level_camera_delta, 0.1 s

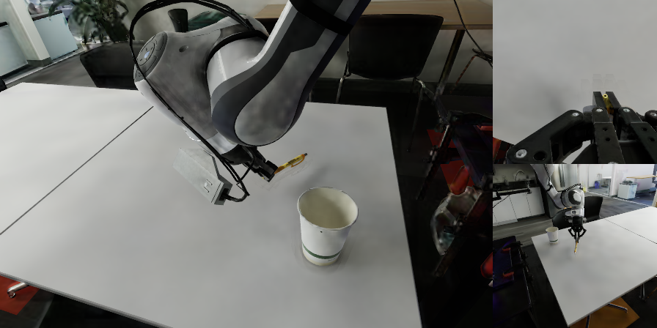R 17 388 463, 42 85 33, -63 1 78, 9. Camera 427, -4 61 79, 100 7 0

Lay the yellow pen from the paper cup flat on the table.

R493515500503499497491
